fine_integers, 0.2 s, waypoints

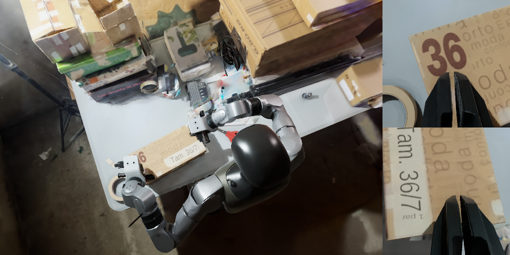R 216 95 137, 6 68 -73, 100 -5 4, 2. L 185 315 137, 59 -19 -78, -25 -97 5, 3. Camera 4 187 1072, 25 -10 -96, -39 -92 0
21555,9460,13678,-18343,-17703,-7573,204,18487,31482,13733,28309,-3355,9738,268

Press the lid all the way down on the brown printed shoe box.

22228,9455,11997,-18733,-17563,-7630,200,18213,31388,12049,28632,-3138,9456,392
